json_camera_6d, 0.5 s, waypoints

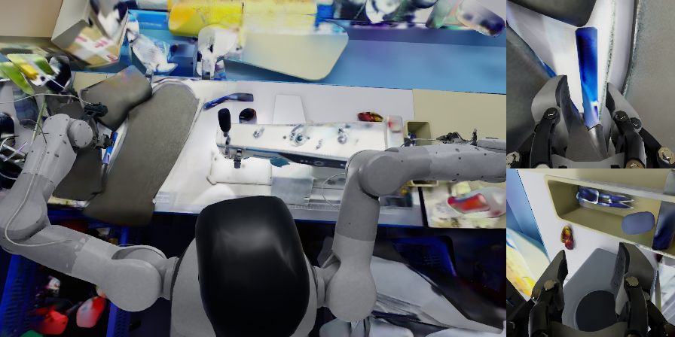R 592 -67 1050, 2 -19 98, -6 98 19, 48. L -529 -93 1188, 4 6 100, 99 16 -5, 35. Camera 1149, 1 -30 -96
{"right": {"position": [0.592, -0.067, 1.050], "rotation": [0.998, 0.064, -0.005, -0.062, 0.980, 0.190], "gripper": 0.048}, "left": {"position": [-0.529, -0.093, 1.188], "rotation": [0.163, -0.985, 0.053, 0.986, 0.161, -0.049], "gripper": 0.035}}

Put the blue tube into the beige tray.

{"right": {"position": [0.592, -0.067, 1.050], "rotation": [0.998, 0.063, -0.005, -0.061, 0.980, 0.189], "gripper": 0.049}, "left": {"position": [-0.530, -0.084, 1.213], "rotation": [0.163, -0.985, 0.056, 0.986, 0.160, -0.049], "gripper": 0.034}}
